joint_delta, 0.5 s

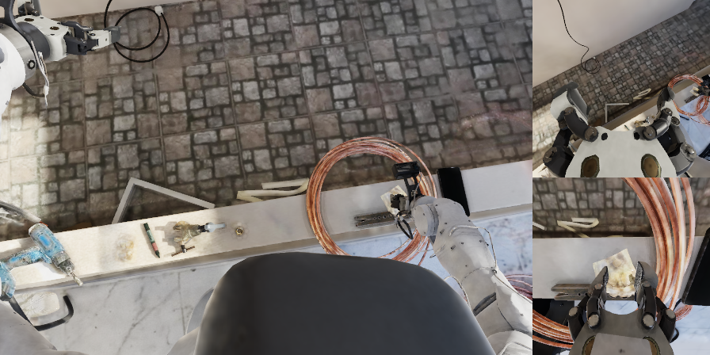R joints -57 -50 33 -50 -32 -2 24, 430 -372 26, 42 9 -91, 20 -98 0, 47. L joints 32 -33 -73 -101 22 6 -75, 558 342 651, 78 -21 -59, -27 -96 -1, 120. Camera 176 25 1194, 24 1 -97, 5 -100 0

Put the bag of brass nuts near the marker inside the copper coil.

R507479496543494485484456
